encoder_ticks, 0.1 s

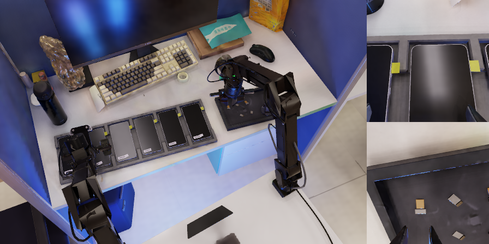R joints -2 113 84 -58 1 23, 377 -307 43, 2 0 -100, -40 -92 0, 20. L joints -1 103 57 5 5 8, 465 256 51, 70 -15 -69, -23 -97 -2, 86. Camera -226 225 1209, 45 -24 -86, -48 -88 -1
2026,3328,3004,1389,2054,2309,20,2039,3217,2691,2105,2103,2143,86

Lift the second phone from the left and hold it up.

2024,3340,2989,1415,2053,2306,21,2017,3212,2681,2119,2084,2119,86
